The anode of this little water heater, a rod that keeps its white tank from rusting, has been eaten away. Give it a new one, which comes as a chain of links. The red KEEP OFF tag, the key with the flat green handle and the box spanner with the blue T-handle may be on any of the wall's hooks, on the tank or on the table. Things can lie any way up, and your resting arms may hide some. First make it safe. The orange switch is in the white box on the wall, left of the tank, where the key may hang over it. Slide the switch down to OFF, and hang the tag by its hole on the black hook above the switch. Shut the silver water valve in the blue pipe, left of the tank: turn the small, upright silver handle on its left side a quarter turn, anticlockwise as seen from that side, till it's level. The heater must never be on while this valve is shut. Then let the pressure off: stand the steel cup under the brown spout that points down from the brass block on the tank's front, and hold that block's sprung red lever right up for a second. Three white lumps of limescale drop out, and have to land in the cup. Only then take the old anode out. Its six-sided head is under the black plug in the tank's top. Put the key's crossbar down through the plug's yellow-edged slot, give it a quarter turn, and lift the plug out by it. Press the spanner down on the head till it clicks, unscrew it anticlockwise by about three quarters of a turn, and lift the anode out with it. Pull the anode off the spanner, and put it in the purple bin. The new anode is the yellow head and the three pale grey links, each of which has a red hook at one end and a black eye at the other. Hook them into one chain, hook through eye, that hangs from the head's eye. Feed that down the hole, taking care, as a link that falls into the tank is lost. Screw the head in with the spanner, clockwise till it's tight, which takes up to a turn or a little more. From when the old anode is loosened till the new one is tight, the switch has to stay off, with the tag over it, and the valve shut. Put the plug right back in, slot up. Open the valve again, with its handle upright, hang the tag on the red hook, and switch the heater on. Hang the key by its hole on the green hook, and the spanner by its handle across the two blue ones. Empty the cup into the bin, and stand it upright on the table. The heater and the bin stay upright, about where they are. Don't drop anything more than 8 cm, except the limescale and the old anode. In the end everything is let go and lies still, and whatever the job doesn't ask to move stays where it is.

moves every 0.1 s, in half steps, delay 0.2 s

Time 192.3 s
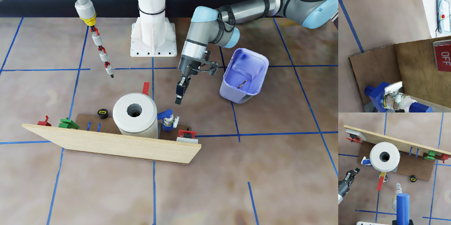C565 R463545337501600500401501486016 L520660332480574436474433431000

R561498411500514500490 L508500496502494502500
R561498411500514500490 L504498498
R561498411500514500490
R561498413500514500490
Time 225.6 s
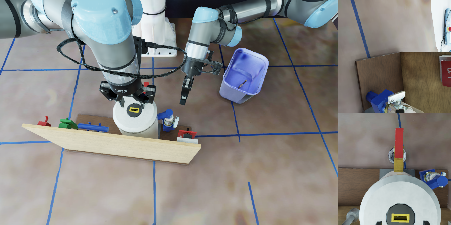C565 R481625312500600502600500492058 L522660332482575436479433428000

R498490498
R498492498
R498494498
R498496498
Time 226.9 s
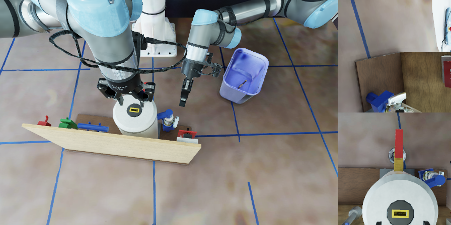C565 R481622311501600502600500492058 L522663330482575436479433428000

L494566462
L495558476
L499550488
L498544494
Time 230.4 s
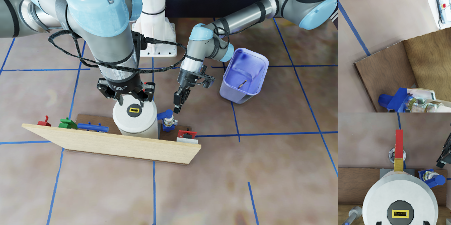C565 R481622311501600502600500492058 L516677333473572436446433449018

L428548582434630430537
L427546584428630430531
L420544570421626432537
L411542555415624431531
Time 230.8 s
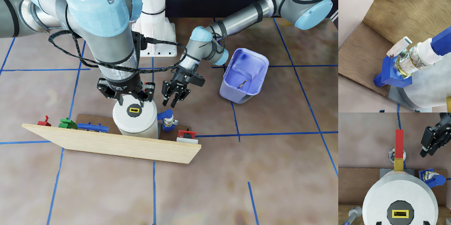C565 R481622311501600502600500492058 L507683343457566438414448504049

L414534540419610440531
L418528530425596448524
L441520519446568465516
L461512512465544478509
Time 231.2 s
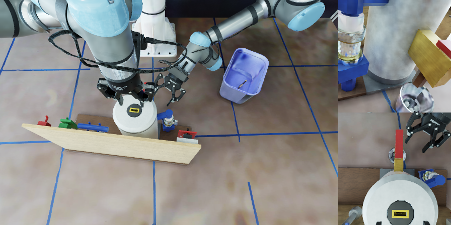C565 R481622311501600502600500492058 L497687349444559442421483559079

L478506507481524489500
L488504505490512493500
L494502504496506498500
L496502504
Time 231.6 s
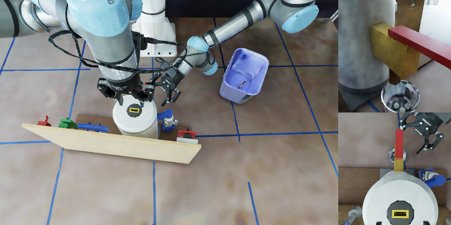C565 R481622311501600502600500492058 L493689350439556444432499573088

hold
hold
hold
L483512487
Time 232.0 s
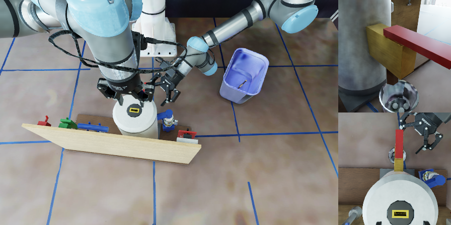C565 R481622311501600502600500492058 L492689350439556444433500574088

L469526474
L454540458
L443548445
L447546447
L454540454
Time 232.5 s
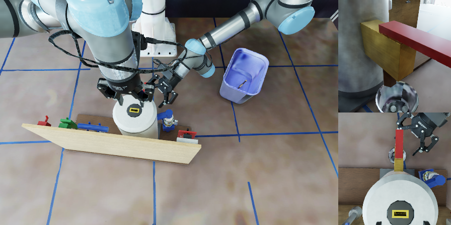C565 R481622311501600502600500492058 L488693348438556445433500574088

L470526466
L483516477
L491506485
L496502492
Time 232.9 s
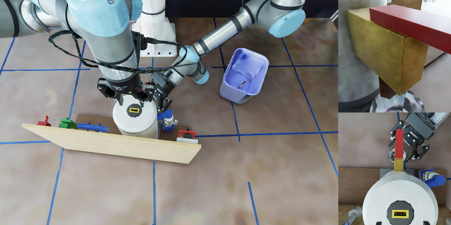C565 R481622311501600502600500492058 L483697343438556445433500574088

L498500494500498500460
L500498496500498500460
L502498496500498500460
L502498496
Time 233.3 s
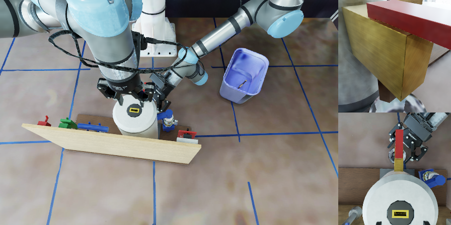C565 R481622311501600502600500492058 L482698342438556445433500574088

L502498496500500500460
L500498498500500500460
L500498498500500500460
L500498498500500500460
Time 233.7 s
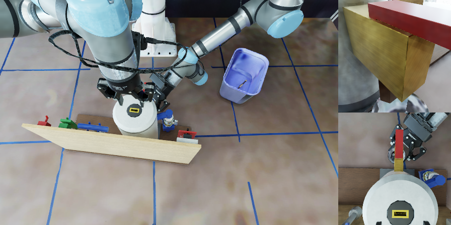C565 R481622311501600502600500492058 L482698342439556444433500574068

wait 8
R512502495492528502500 L513490513
R527506489486554505500 L525478525
R547508482476590507500 L553472555
R563506477468618506500 L578470582
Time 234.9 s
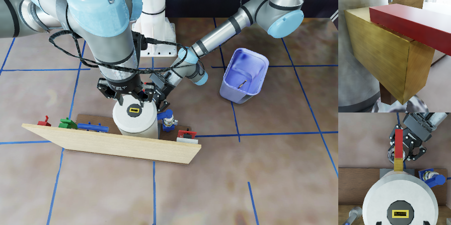C565 R481623311500600501599500486058 L483696342439556444433500574068

R575502476462638500500 L597446591500502500490
R583500474456648496500 L613422592500504500490
R591494475453652485500 L622380577500506500490
R595488477449654479500 L629344563500510498490
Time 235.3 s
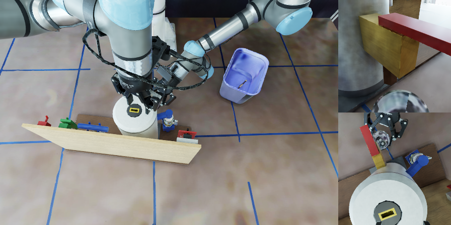C565 R488624308494599488580498440058 L492691351438556445433500574068

R601482479446658469505 L635328553502510502490
R605476481442660461505 L644318544504508504490
R603494483439660449506 L656336544509502511490
R599514485437660441506 L666352545515498517490
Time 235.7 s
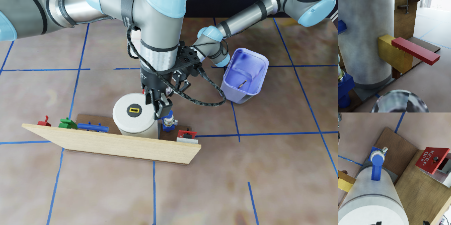C565 R499623306489596473530477407058 L508673358436556447436499576068

R593540489436658431500 L684386550525490525490
R587564493434656420500 L695412554532484532490
R582578500435654410500 L709438559538478538490
R580588506435654400500 L717456561544474542490
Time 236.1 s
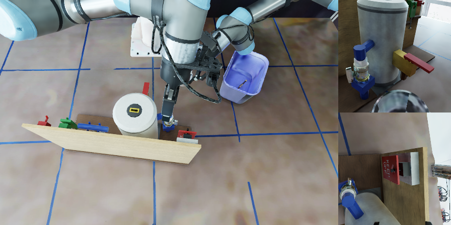C565 R509625304488590458469456416063 L529657364433554450435488575068

R577596516436652390500 L725468564546472546490
R575598524436650380500 L727474564548470549490
R569588528442634385500 L725478562549468551490
R561578529448618393500 L723482562551466551490
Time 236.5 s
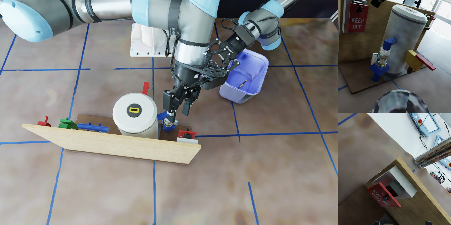C565 R517633304489582443419460457063 L554651371428551452432463563068

R545558524460588416500 L678480543565460561490
R531540518471560440500 L635476527576452570490
R517524511484534463500 L590474509590448581490
R510512507491518482500 L560474495599444589490
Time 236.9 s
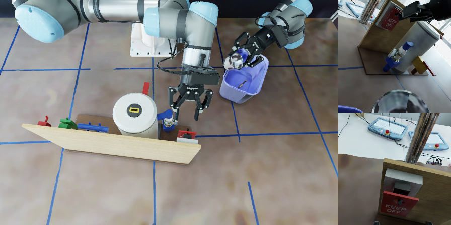C565 R523642307492573432400491502063 L579649377425545452436435540068

R504506502497508490500 L545476488605444594490
R502504500 L537478482609444598490
L533484480613448600490
L535488480613450600490
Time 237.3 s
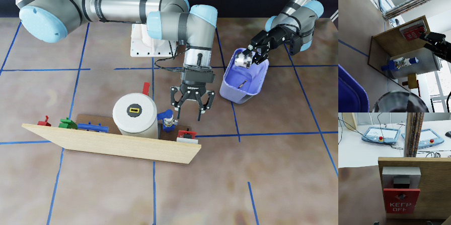C565 R524643308493571430400500510063 L586646376421536450462408494068

L537494482615456602490
L539500486617460602490
L535504490603466592490
L532506494592472581490
